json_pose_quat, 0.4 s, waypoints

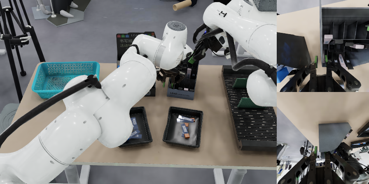R 751 -158 119, 9 48 -87, -98 19 0, 23. L 659 -50 41, 19 1 -98, -13 -99 -3, 26. Camera -405 53 968, 74 2 -68, 3 -100 0
{"right": {"position": [0.751, -0.158, 0.119], "rotation": [0.195, -0.615, 0.747, 0.163], "gripper": 0.023}, "left": {"position": [0.659, -0.050, 0.041], "rotation": [0.011, -0.993, 0.066, -0.093], "gripper": 0.026}}

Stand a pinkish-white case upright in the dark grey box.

{"right": {"position": [0.753, -0.154, 0.115], "rotation": [0.197, -0.614, 0.746, 0.165], "gripper": 0.000}, "left": {"position": [0.659, -0.050, 0.042]}}
